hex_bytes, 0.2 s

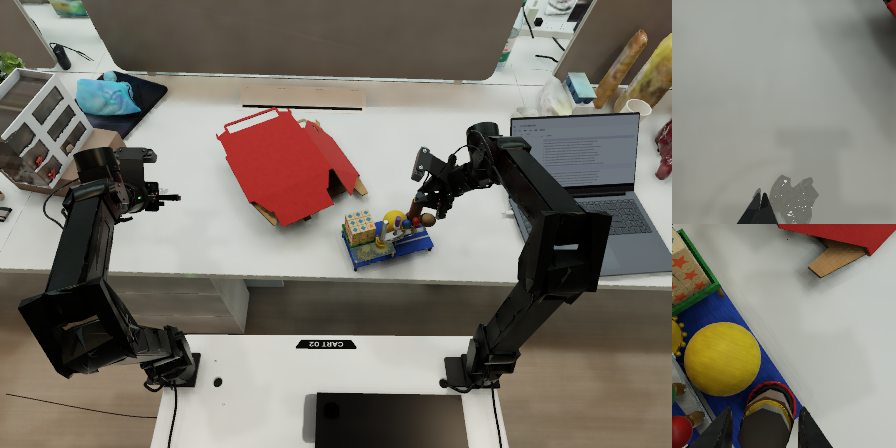R 207 739 533, -57 80 20, 30 -2 95, 34. L -387 720 515, 2 78 62, 100 0 -2, 0. Camera 869, 1 85 53, 100 -2 0

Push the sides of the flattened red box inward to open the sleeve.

80B7F97B27FA8037FA9B37F6A3896F82F7B07D0FFF
